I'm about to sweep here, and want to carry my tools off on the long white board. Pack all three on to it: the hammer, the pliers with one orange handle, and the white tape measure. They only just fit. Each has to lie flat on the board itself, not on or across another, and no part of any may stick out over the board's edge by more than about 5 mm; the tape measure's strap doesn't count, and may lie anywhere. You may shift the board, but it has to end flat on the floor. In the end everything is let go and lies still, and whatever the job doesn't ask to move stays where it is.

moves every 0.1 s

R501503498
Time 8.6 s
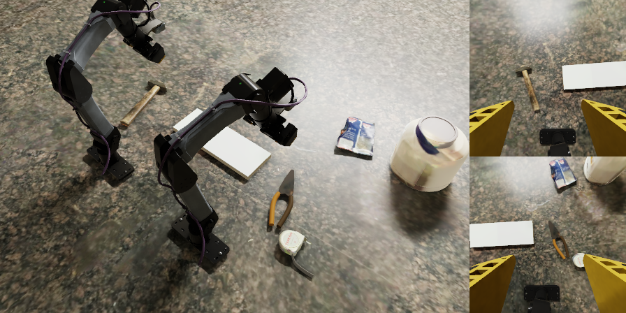C551 R528718455534587536573499432093 L428720547531588535573501432093

R502506495499500501500
R505518484496498503500
R509528474494497503500
R512543461491495505500
R513549456490492505500
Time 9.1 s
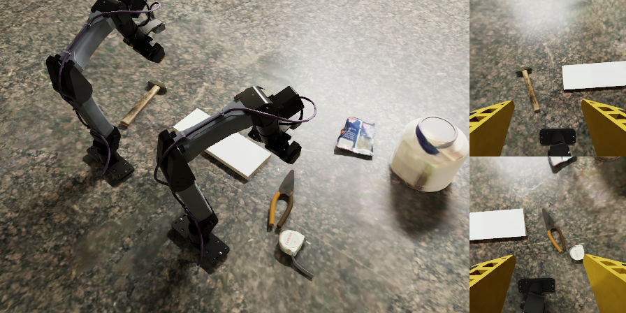C551 R531731445525593526572499431093 L428720547531588535573501432093

R515550453490489505500
R517551453490487505500
R518554453490486505500
R520559453489486507500
R521562452488486508500
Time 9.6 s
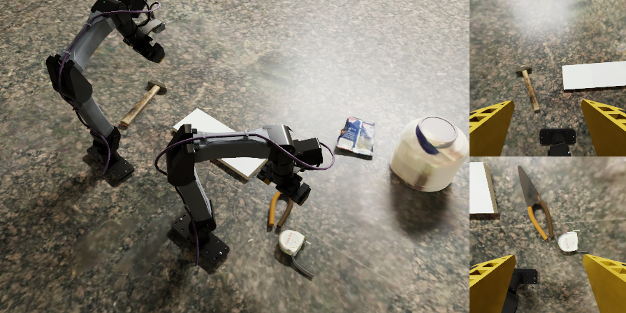C551 R536754424511598514578500437093 L428720547531588535573501432093

R522562451488487507500
R519557454488488505500
R517552459489489504500
R513538470492491502500
R510530478494493502500
